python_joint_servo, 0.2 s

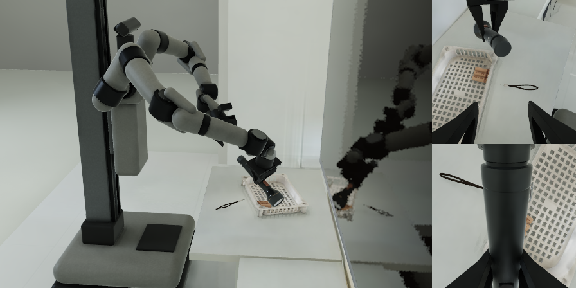R joints -55 43 -56 -64 0 -44 -74, 469 -179 129, -18 43 -88, 71 68 19, 22. L joints -59 56 -82 -131 55 18 8, 355 -36 208, 41 -70 -58, -88 -46 -6, 50. Camera 496 -1750 828, -10 93 -34, 99 11 0
right.servo_j([-0.953, 0.749, -0.985, -1.111, -0.002, -0.764, -1.284])
right.gripper.move(0.022)
left.servo_j([-1.027, 0.983, -1.427, -2.280, 0.959, 0.318, 0.146])
left.gripper.move(0.050)

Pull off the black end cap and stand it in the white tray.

right.servo_j([-0.946, 0.782, -0.994, -1.121, 0.056, -0.737, -1.283])
right.gripper.move(0.019)
left.servo_j([-0.993, 0.949, -1.418, -2.267, 0.957, 0.275, 0.192])
